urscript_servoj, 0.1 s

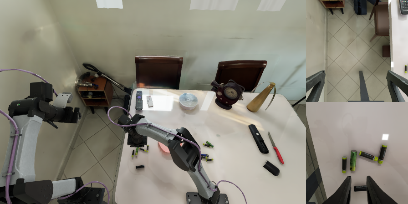R joints 55 126 106 -68 0 53, 246 46 79, 2 2 -100, 4 -100 -2, 21. L joints 13 74 90 -78 5 12, 277 356 305, 48 1 -88, -1 -100 -2, 90. Camera -109 -49 885, 64 2 -76, 4 -100 0
servoj([0.9676, 2.1969, 1.8422, -1.1879, 0.0049, 0.9256]) # right
rq_move(194) # right
servoj([0.2187, 1.2901, 1.5756, -1.3594, 0.0941, 0.2124]) # left
rq_move(0) # left

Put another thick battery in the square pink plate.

servoj([1.0037, 2.2470, 1.9243, -1.2421, -0.0068, 1.0400]) # right
